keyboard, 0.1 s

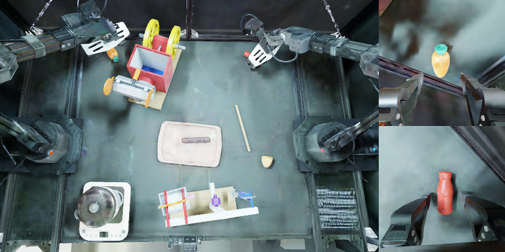R 280 831 454, -18 97 18, 73 0 69, 52. L -255 772 458, -22 92 32, -84 -1 -54, 53. Camera 850, 4 97 22, 100 -4 0

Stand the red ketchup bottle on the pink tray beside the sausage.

R> x43
